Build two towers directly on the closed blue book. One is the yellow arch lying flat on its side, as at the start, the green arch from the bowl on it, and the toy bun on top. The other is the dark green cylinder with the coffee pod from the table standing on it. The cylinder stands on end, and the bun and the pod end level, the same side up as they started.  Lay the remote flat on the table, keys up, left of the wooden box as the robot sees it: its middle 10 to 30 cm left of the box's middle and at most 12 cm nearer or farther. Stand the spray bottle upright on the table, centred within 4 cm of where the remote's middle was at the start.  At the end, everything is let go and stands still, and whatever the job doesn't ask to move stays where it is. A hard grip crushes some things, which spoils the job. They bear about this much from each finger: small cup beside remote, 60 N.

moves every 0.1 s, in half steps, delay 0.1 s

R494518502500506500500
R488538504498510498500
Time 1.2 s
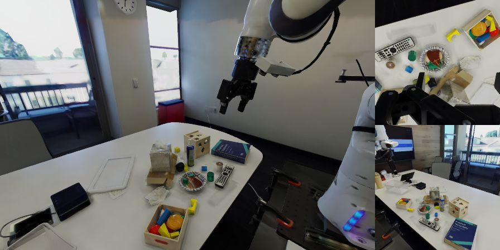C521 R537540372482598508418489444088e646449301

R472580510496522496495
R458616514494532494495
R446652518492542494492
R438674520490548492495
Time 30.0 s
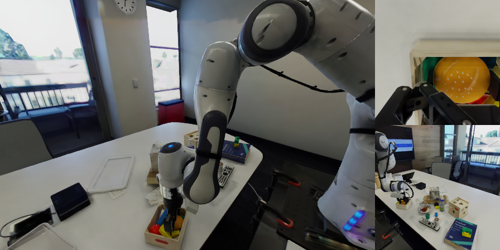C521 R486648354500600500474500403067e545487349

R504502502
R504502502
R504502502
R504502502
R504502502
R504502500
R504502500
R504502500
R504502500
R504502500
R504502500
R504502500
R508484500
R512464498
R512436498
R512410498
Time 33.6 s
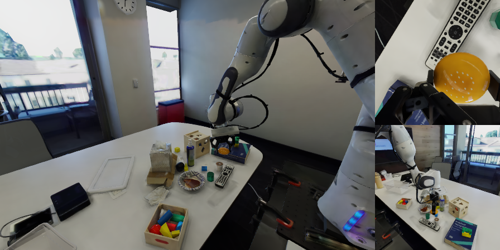C521 R557620447516599495403517515067e576470376

R585486648502570498490
R583488650502570498490
R583490652504570498490
R581492654504570498490
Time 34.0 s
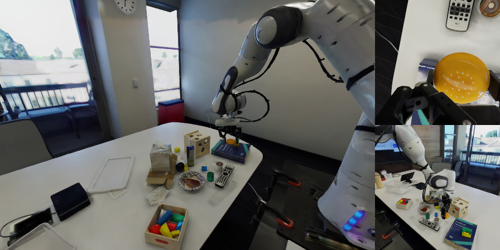C521 R572616465517598491412519544067e580474383

R577494650504568498490
R571496646502564500490
R556506628502556500490
R544516612502550502490
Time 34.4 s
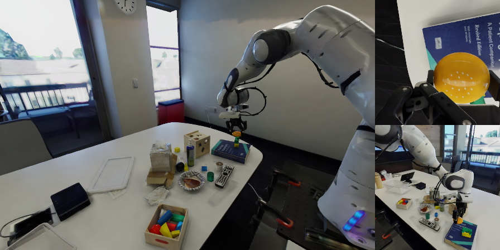C521 R587613485517598487433521571067e584484393

R520542580502534502490
R502564554502520504490
R488568532502508504490
R482562520500504506490
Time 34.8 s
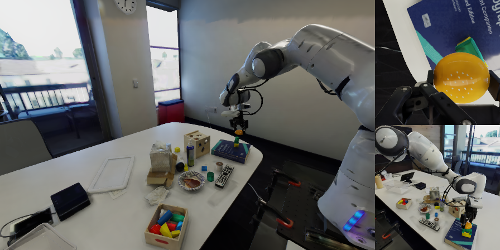C521 R594619496517597485446522581067e588496400

R480538516502504508490
R480518516502504510490
R482504514502504510490
R484498514502504510490
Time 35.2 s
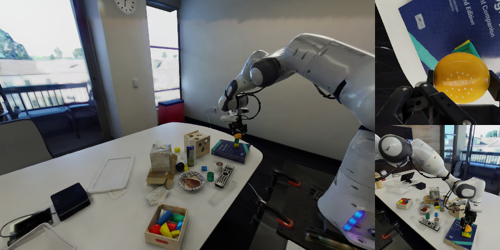C521 R593624497518597485446523581067e587502401

R484498510502504510490
R484500508500504510490
R488502504500502508490
R490502502500500506490
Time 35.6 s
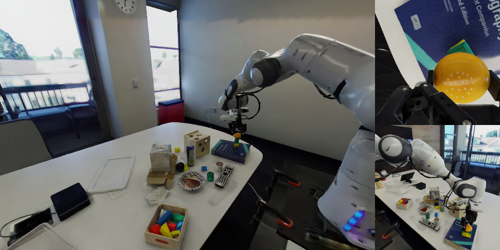C521 R592623498516598486447521582067e588502401

R494502500
R496502500
hold
hold
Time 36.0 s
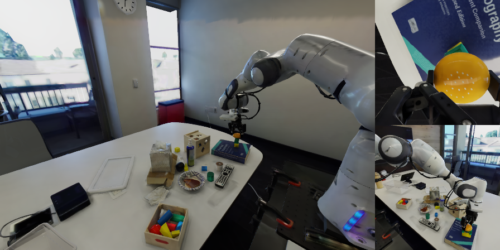C521 R591624498514598485448520583067e588502402

hold
hold
R502508502
R502516506
R502522506
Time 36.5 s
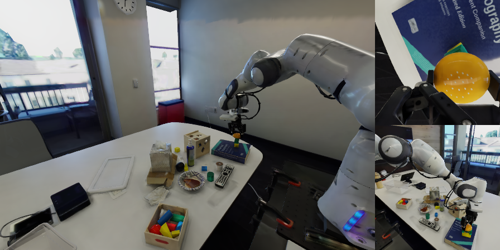C521 R591624498514598485447520582067e589503402

R502528506
R500528504
R500528506
R498520506
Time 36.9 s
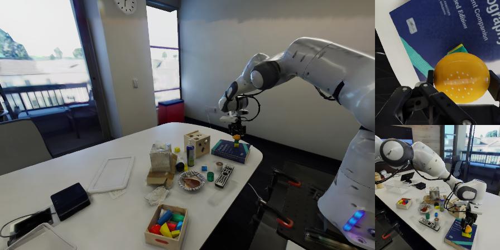C521 R592628497514598484447521582067e589505403

R498512508
R500508506502500500521
R500504504502500500521
R500502502502500500521
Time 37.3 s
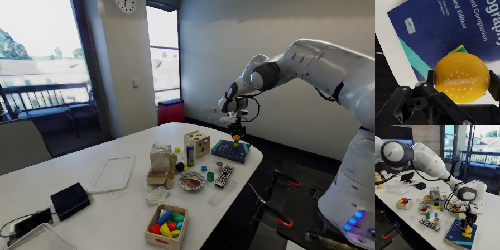C521 R592628498514598485447521582074e589506403

R500498502502500500514
R500478496502500500505
R498456490
R490410490
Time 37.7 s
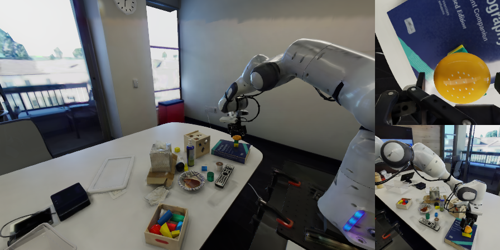C521 R591628498514598485447520582088e589505403

R482368488
R466356464498484500500
R454362438496468500500
R446406408494440500500
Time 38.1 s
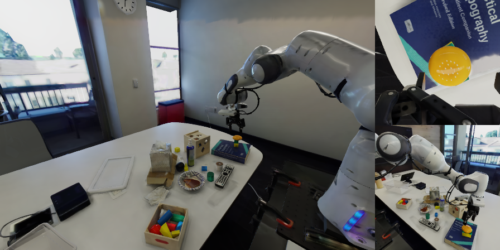C521 R585611501511599488441516579088e588496399

R444448386494420502500
R438492368494406504495
R433520358496400506495
R431532350498396506494
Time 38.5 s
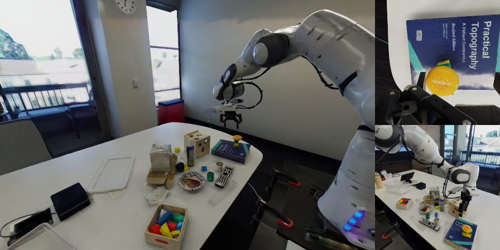C521 R574607489513599490414516548082e584483392

R429534348498396508500
R429530346500394508500
R431526348500394508500
R431524350500394508500
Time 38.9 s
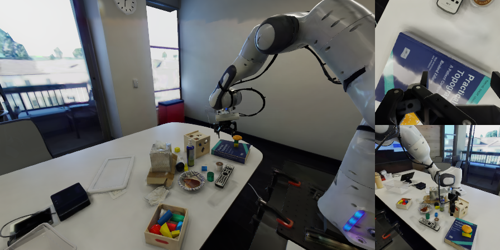C521 R560616470511599495401511498080e582476387

R431522350500394508500
R431524352500394510494
R431524356500394510494
R433526358500396510494
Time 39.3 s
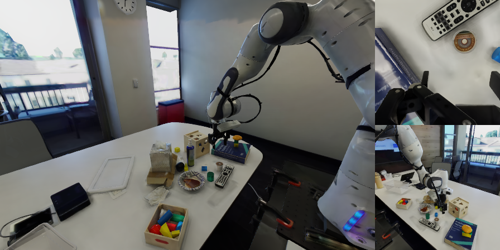C521 R547622451507600498415505448073e581473383

R433526362500396510500
R442528378500402510500
R452528392500410510500
R468540420502432508500
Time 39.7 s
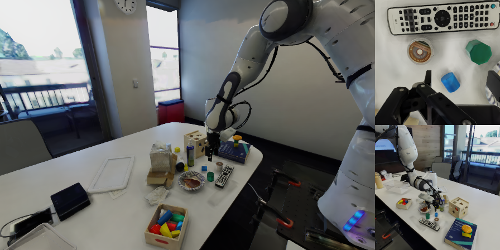C521 R535628433503600498450500414072e579473382

R480556440502452506500
R492572460502470504500
R498584472502482504500
R498574484502490502500
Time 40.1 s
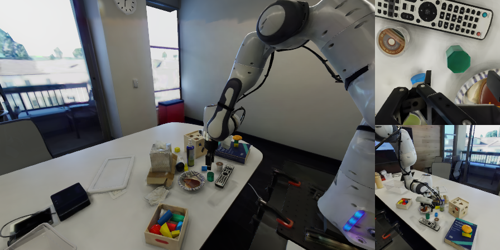C521 R532636426501600498466498406072e577477384

R496562494504492502500
R496538502504494500500
R496518504506494500500
R498506504506494500500
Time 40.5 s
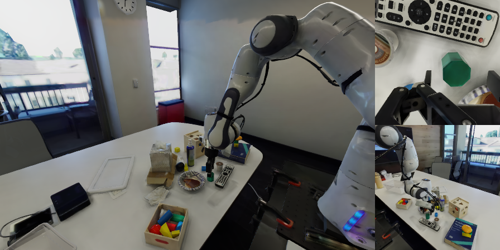C521 R532644425500600497467497406072e575482386

R500500502506494500500
R502500500506494500500
R504500500506494500500
R504500498504496500500
